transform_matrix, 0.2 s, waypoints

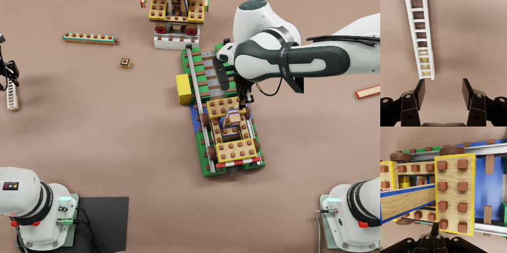R 311 -150 171, -34 -6 -94, 93 16 -34, 0. L 425 719 98, -27 -8 -96, 29 -96 0, 55. Camera -93 19 1035, 35 1 -94, 0 -100 -1
right matrix: -0.172 0.926 -0.337 0.311 0.985 0.161 -0.062 -0.150 -0.004 -0.343 -0.939 0.171; gripper: 0.000
left matrix: 0.918 0.293 -0.267 0.425 0.281 -0.956 -0.084 0.719 -0.280 0.002 -0.960 0.098; gripper: 0.055

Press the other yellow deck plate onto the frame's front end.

right matrix: -0.173 0.925 -0.337 0.312 0.985 0.163 -0.058 -0.150 0.001 -0.342 -0.940 0.171
left matrix: 0.931 0.269 -0.248 0.427 0.257 -0.963 -0.082 0.748 -0.261 0.012 -0.965 0.076; gripper: 0.056
